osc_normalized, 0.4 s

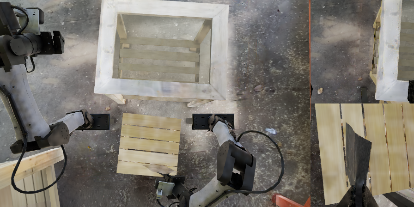R -253 -69 42, 30 43 -85, 95 -22 22, 8. L 276 352 315, 48 1 -88, 1 -100 0, 94. Camera 6 9 941, 9 -3 -100, 0 -100 3

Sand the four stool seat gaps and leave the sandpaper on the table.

[0.000, 0.000, 0.000, 0.000, 0.000, 0.000, 1.00, 0.000, 0.000, 0.000, 0.000, 0.000, 0.000, -1.00]
